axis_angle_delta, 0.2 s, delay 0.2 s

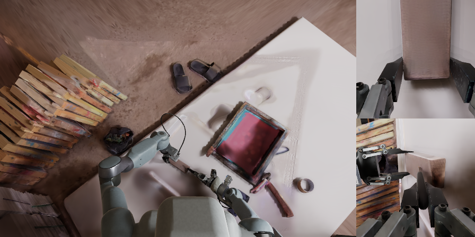R 343 -49 52, 54 76 -36, -20 -30 -93, 10. L 428 78 17, -12 -18 -98, -82 58 -1, 51. Camera 53 22 1569, 39 1 -92, 0 -100 -1

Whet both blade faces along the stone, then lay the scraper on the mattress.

right position: 0.7 1.1 -0.4; rotation: -0.62 0.78 -0.12 0.9; gripper: 0.0
left position: 0.0 0.0 0.0; rotation: 0.84 -0.54 0.04 0.1; gripper: 1.0
